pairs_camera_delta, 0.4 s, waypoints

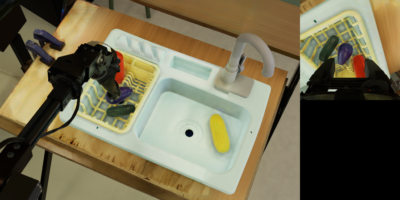R -92 -33 802, 6 24 97, -63 -74 22, 50. Camera 830, 0 -45 -89

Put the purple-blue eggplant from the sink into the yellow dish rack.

position x=-1 y=-3 z=-10 rotation rx=+0.1 ry=+0.4 rz=+0.0 grip=+1
